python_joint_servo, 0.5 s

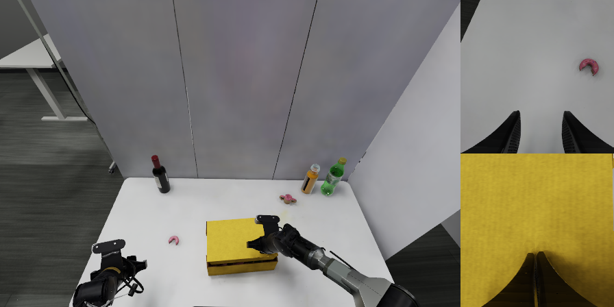R joints 42 94 -62 -4 42 37, 290 -75 140, 31 23 -92, 12 -97 -20, 0. L joints 13 40 -35 0 52 0, 193 355 216, 58 15 -80, 24 -97 -1, 34. Camera -46 32 945, 71 2 -71, 3 -100 1
right.servo_j([0.725, 1.647, -1.082, -0.071, 0.727, 0.654])
right.gripper.move(0.000)
left.servo_j([0.233, 0.706, -0.614, 0.005, 0.905, -0.003])
left.gripper.move(0.034)

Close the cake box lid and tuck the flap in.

right.servo_j([0.720, 1.685, -1.048, -0.058, 0.706, 0.647])
